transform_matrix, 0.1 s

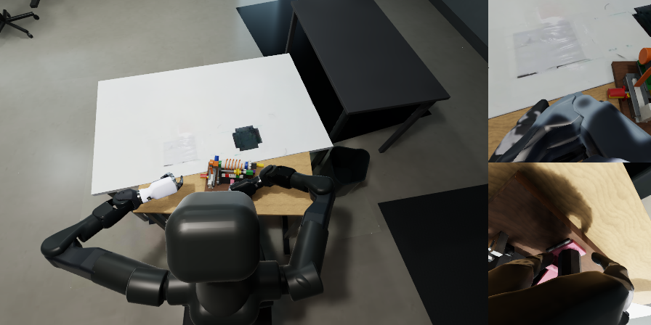R 388 -22 39, 30 37 -88, -74 67 3, 41, tips -23 102 165, -25 162 182, -27 98 112, -46 102 113, -63 103 107. L 430 237 156, 71 -11 -70, -12 -99 3, 47, tips 47 102 159, 50 172 163, 42 111 103, 62 113 95, 77 117 89. Camera -27 -37 1125, 47 -3 -88, -4 -100 2
right matrix: -0.602 -0.739 0.304 0.388 -0.642 0.674 0.366 -0.022 -0.475 0.025 -0.880 0.039; gripper: 0.041; thumb: -0.023 0.102 0.165; index: -0.025 0.162 0.182; middle: -0.027 0.098 0.112; ring: -0.046 0.102 0.113; little: -0.063 0.103 0.107
left matrix: 0.697 -0.124 0.706 0.430 -0.066 -0.992 -0.109 0.237 0.714 0.029 -0.700 0.156; gripper: 0.047; thumb: 0.047 0.102 0.159; index: 0.050 0.172 0.163; middle: 0.042 0.111 0.103; ring: 0.062 0.113 0.095; little: 0.077 0.117 0.089

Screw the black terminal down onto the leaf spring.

right matrix: -0.466 -0.846 0.261 0.400 -0.732 0.534 0.423 -0.013 -0.496 0.006 -0.868 0.050; gripper: 0.047
left matrix: 0.698 -0.124 0.706 0.430 -0.066 -0.992 -0.109 0.237 0.713 0.030 -0.700 0.156; gripper: 0.052; thumb: 0.047 0.103 0.159; index: 0.050 0.171 0.163; middle: 0.042 0.111 0.102
